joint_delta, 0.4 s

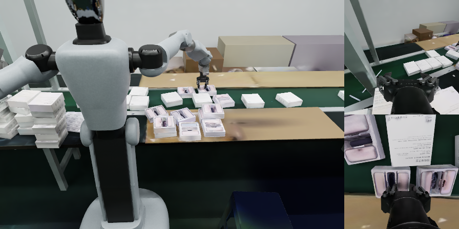R joints -157 -66 14 33 -23 31 34, 640 -564 33, 26 -3 -96, 1 100 -3, 42. L joints 142 -53 -114 -122 -52 34 52, 301 457 311, 75 -32 -58, -39 -92 -1, 102. Camera -903 -273 842, 83 -3 -56, -4 -100 0

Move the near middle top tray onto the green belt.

R486501504488504499498458 L500500500500500500500501
